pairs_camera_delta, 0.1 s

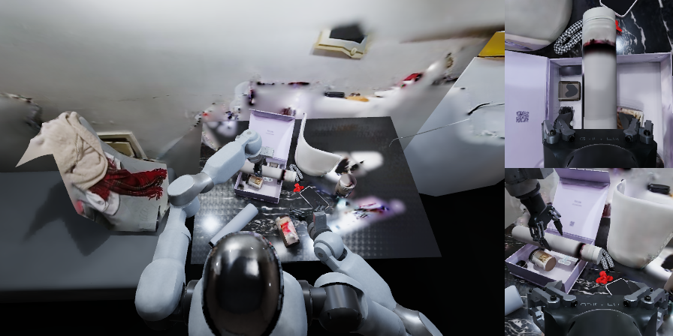R 214 145 1215, -12 -41 91, 99 -15 7, 102. L 55 8 1423, 23 36 90, -23 92 -31, 77. Camera 1309, -2 -52 -85

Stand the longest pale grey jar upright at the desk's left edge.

L: position x=-1 y=+3 z=+8 rotation rx=-0.1 ry=-0.2 rz=+0.1 grip=-1
